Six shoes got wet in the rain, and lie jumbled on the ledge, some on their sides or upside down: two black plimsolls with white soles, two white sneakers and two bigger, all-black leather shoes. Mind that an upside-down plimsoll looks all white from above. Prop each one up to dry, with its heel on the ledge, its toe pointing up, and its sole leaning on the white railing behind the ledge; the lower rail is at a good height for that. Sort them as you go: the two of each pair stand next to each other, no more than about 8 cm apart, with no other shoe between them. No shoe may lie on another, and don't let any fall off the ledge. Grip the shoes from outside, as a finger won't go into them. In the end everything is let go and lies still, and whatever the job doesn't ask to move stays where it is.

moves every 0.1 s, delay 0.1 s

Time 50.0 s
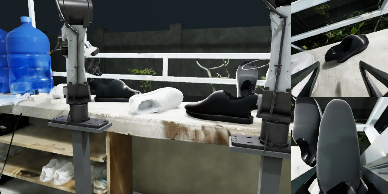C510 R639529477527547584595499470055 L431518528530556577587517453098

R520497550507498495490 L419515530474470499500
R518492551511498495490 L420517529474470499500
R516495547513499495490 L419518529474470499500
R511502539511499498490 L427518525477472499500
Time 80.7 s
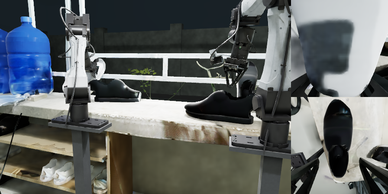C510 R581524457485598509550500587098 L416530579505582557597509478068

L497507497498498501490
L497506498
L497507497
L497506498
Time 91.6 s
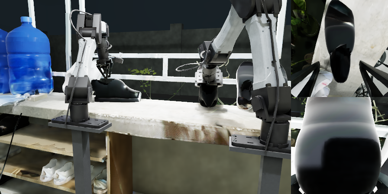C510 R575533516521556580597496477073 L448525547517599498502498400098

R515497502501506498490
R513498501501506499490
R510501499500504499490
R506503498
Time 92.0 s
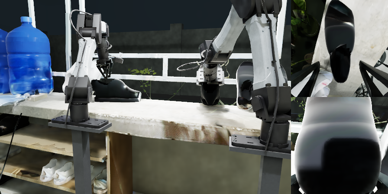C510 R578531517526554580596495473073 L448525547517599498502498400098

R502504498
R500504497
R499504497
R499504498
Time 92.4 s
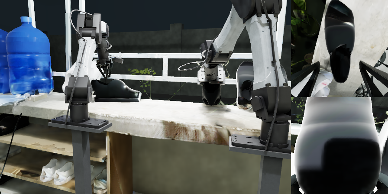C510 R579531517527553580596495471073 L448525547517599498502498400098

R499504498
R498504498
R498503498
R498503498
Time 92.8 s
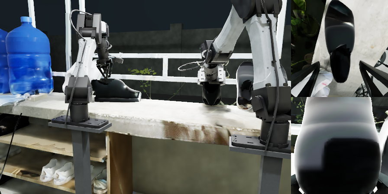C510 R579531517527553580595495471073 L448525547517599498502498400098

R498503498
R499503498
R499503498
R499503498
R498503498499499500526 L502513499
R498503498499499500526 L504525499501501499500
R498502499499499500521 L507538494
R490503499499496502500 L508537491
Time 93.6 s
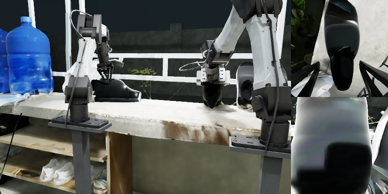C510 R582531517531553579594494468098 L448533548517598498502498400098

R486497490499496502500 L508529492
R483490481499496502500 L507523493
R480480467500496502500 L505512495
R475470459501496501500 L503504495
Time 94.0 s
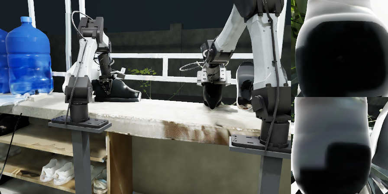C510 R582531513531555578594493467098 L451546547518598497500497400098

R473465458502496501500 L503501494
R474467459503497502500 L503500493
R479476466502498502500 L503500493
R482483472501498502500 L503499492
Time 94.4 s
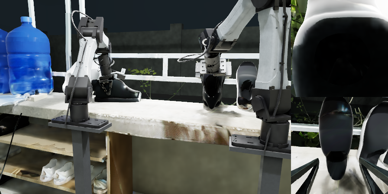C510 R576520501530554578595493468098 L451547548518598498500498400098

R486492483501498502500 L503499493
R489497490501497501500 L502499493
R490501494500497501500 L502499495
R490501494500496501500 L501498497
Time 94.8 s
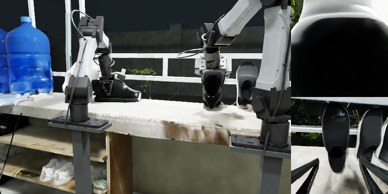C510 R575516496532553579594494467098 L451547546518598498501497400098

R489501495500496501500 L500498499
R489501495500495501500 L500498500
R491499497500496502500 L500498501
R493499499500497502500 L500498501
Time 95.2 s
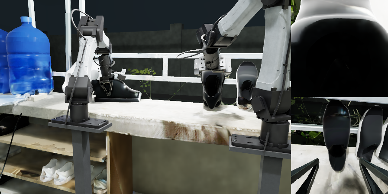C510 R574517495531553579594493468098 L451547546518598497501497400098

R494500500500497501500 L500498501
R496501500 L500498501
R498501500 L500498501
L500498501
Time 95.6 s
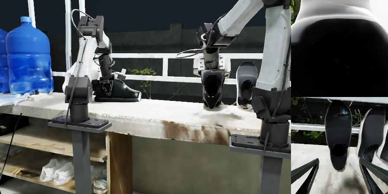C510 R573517495529554579595494469098 L451547546518598497501497400098

hold
hold
hold
L500499501500500500460
